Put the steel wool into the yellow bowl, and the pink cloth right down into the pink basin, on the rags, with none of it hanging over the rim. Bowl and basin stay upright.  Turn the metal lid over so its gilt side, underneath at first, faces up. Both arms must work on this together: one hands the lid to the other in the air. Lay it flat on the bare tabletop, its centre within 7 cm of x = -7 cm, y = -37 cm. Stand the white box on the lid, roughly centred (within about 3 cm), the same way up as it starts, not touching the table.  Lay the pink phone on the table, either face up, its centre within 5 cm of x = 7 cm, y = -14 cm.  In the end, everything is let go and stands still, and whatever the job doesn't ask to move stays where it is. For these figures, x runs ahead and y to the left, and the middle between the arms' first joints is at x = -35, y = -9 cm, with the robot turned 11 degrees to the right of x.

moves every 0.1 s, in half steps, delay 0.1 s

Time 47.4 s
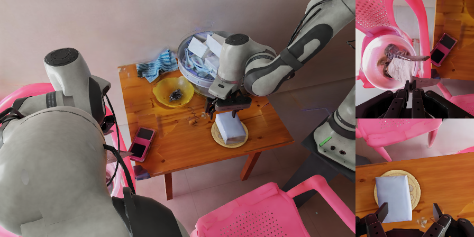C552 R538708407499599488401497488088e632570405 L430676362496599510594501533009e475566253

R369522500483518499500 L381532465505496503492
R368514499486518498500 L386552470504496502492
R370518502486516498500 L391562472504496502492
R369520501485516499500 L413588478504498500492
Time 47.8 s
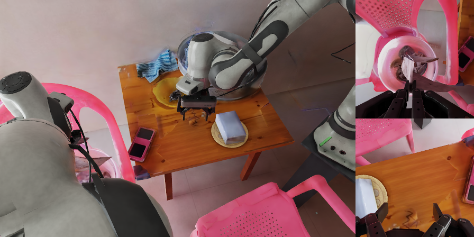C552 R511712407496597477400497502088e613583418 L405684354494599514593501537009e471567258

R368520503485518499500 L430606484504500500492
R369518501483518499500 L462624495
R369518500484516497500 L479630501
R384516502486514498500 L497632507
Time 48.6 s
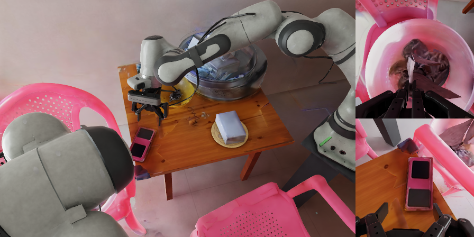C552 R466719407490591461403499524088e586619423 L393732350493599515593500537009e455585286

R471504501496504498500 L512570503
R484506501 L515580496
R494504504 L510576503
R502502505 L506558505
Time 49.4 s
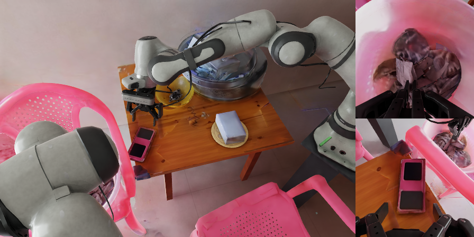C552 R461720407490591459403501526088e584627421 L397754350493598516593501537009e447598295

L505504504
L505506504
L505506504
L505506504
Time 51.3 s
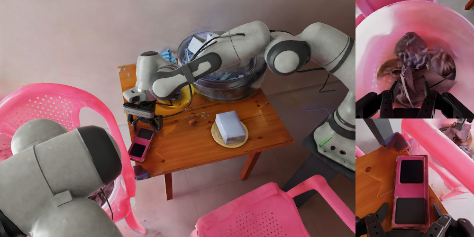C552 R460733402488591459404500528088e582633420 L397748350493598517593500538054e449593292

R494514495500502500460 L512374475498500499523
R496504500500502500460 L510378474498500499512
R496498503500502500460 L509400477498500499519
R501498498501500498460 L509420482498500499509
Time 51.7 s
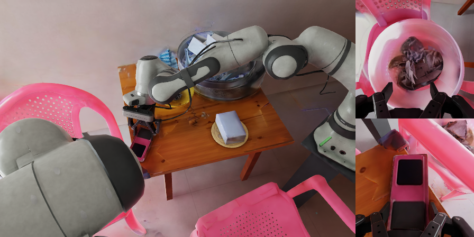C552 R460736401488591459404500529078e581636418 L399718345493598517593500538077e462575275

R498498499500500500460 L506452487497500501510
R498498499500500500460 L503464493
L502486496
hold
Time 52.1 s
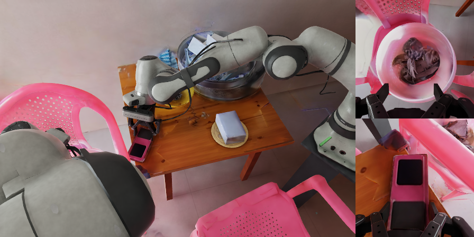C552 R460736401488591459404501529078e581637418 L400708343493598516593500538088e466570265

hold
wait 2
R525488508
R555478515
R597470511
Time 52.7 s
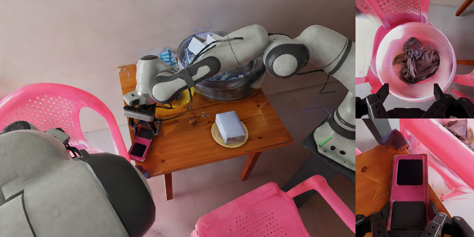C552 R462735401488591460404500529078e582632420 L400708343493598516593501538088e466570265

R619470497
R621480483
R615480482
R583494489
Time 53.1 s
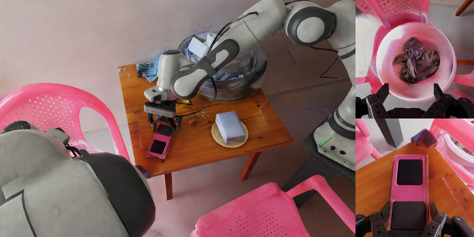C552 R484730401488591459404501529078e592609426 L400708343493598516593501538088e466570265

R561510494
R529528496
R517534497
R504524500
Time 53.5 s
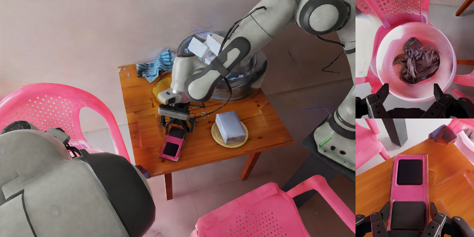C552 R494733399488591459404501529078e597602427 L400708343493598516593501538088e466570265

R502516501
R501504503
hold
hold
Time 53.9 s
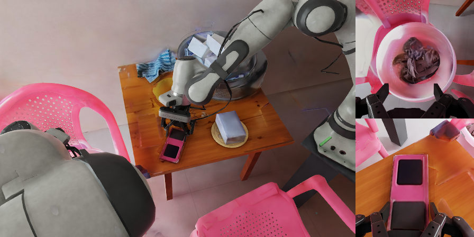C552 R495735399488590459404500529078e596603427 L400708343493598516593501538088e466570265

hold
R502500501503500499514
R502500501501500498510
R502498501500500500510
R501498503500500500510
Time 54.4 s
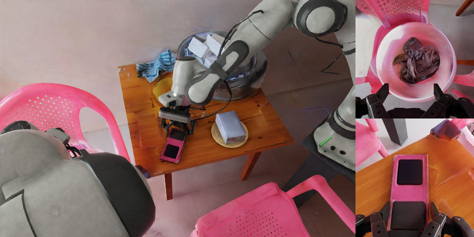C552 R495736399488591460404500529082e596603427 L400708343493598516593501538088e466570265

R507464517
R512428530
R518400542
R520402541
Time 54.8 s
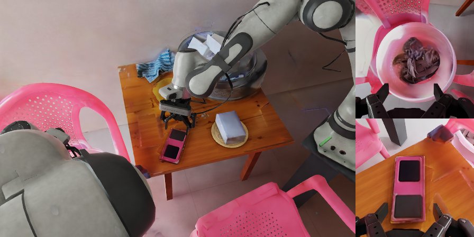C552 R495726404488591460404500529088e600598427 L400708343493598516593501538088e466570265

R516436527
R512456517
R506482505
R504496500
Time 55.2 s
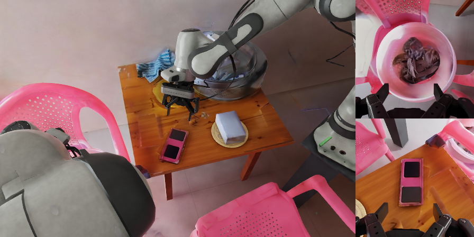C552 R497713410488591460404500529088e607591427 L400708343493598516593501538088e466570265

R505502498
hold
hold
hold
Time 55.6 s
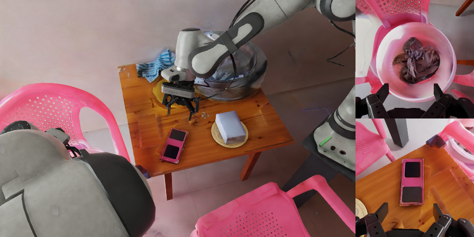C552 R498713410488591460404500529088e607590427 L400708343493598516593501538088e466570265

hold
hold
hold
hold
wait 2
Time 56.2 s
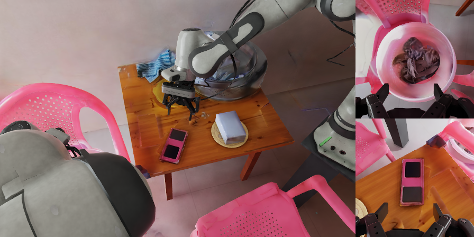C552 R498713410488591460404500529088e607590427 L400708343493598516593501538088e466570265

hold
hold
hold
hold
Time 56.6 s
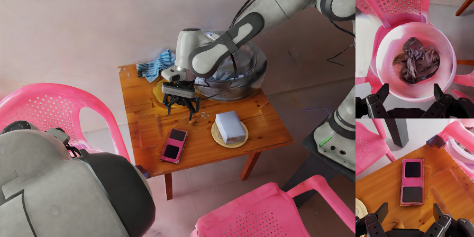C552 R498713410488591460404500529088e607590427 L400708343493598516593501538088e466570265

done
